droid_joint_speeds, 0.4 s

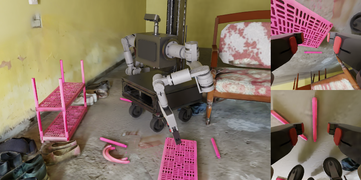R joints -104 94 -98 -112 7 125 -60, -225 -513 96, -1 1 -100, -94 34 2, 106. L joints 9 33 14 -97 -101 86 -15, 196 487 166, -41 -7 -91, -38 -89 24, 106. Camera 1239 1547 1042, -52 -78 -34, -83 56 0

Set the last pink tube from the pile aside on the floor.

[0.00, 0.00, 0.00, 0.00, 0.00, 0.00, 0.00, 0.00, 0.01, 0.84, 0.22, 0.52, 0.09, -0.38, 0.22, 0.00]
